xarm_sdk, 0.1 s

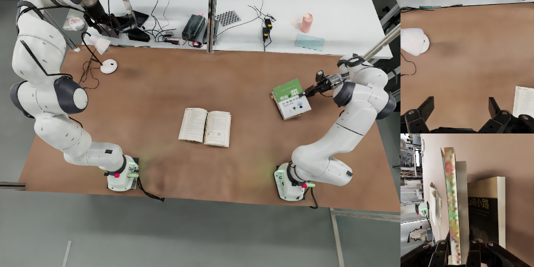R 530 -638 98, -26 83 -49, 15 -47 -87, 27. L 599 521 491, 6 -5 -100, -7 -100 5, 87. Camera -179 16 1190, 34 2 -94, 5 -100 0
right.set_servo_cartesian([529.7, -637.5, 98.3, -119.5, -0.4, 17.4])
right.set_gripper_position(267)
left.set_servo_cartesian([598.8, 521.4, 490.9, 177.4, -3.4, -4.0])
left.set_gripper_position(850)

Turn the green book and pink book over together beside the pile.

right.set_servo_cartesian([526.6, -633.0, 115.3, -119.5, -0.4, 17.4])
right.set_gripper_position(0)
